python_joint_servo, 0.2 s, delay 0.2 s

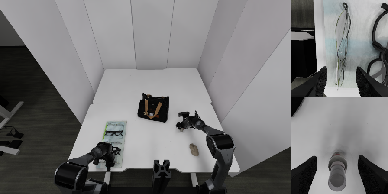R joints 6 108 -67 -4 30 3, 419 -241 67, 36 6 -93, 14 -99 -1, 67. L joints -13 77 -25 0 40 -105, 162 274 42, -1 0 -100, 100 4 -1, 46. Camera -126 27 973, 69 2 -72, 1 -100 -2
right.servo_j([0.106, 1.892, -1.163, -0.061, 0.530, 0.055])
right.gripper.move(0.067)
left.servo_j([-0.222, 1.343, -0.433, -0.004, 0.693, -1.826])
left.gripper.move(0.046)

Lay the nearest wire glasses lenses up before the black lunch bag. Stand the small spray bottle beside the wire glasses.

right.gripper.move(0.066)
left.servo_j([-0.220, 1.345, -0.425, -0.006, 0.693, -1.806])
